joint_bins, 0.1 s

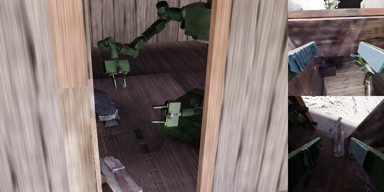R joints 155 -84 -100 -54 43 92 -57, 783 -170 650, 33 53 -78, 92 -38 13, 58. L joints -106 -86 143 -70 -53 -25 -51, 737 53 515, 83 -54 12, -12 2 99, 86. Torso joints 427. Base. Camera 2166 1137 1512, -70 -57 -44, -63 78 0

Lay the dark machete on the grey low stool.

128 128 128 128 128 128 128 170 128 128 128 128 128 128 128 255 128 132 129 128
